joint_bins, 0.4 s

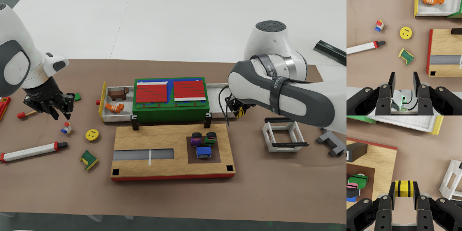R joints 3 -7 16 -124 0 118 4, 480 -234 175, 0 -3 -100, 28 -96 3, 28. L joints 5 -34 -14 -136 -8 104 -5, 379 349 264, 0 0 -100, 7 -100 0, 34. Camera -2 -10 827, 57 2 -82, 4 -100 0

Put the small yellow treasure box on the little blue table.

136 118 137 117 134 129 150 1 128 128 128 128 128 128 128 98
